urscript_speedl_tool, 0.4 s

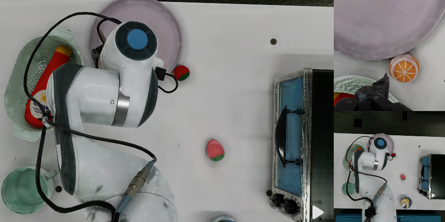R -142 958 114, -23 97 -7, 50 6 -86, 70. Camera 1061, 2 100 4, 100 -2 0

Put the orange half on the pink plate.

speedl(in_tool([-0.001, -0.002, 0.000, -0.01, 0.00, 0.01]), a=5)
rq_move(41)
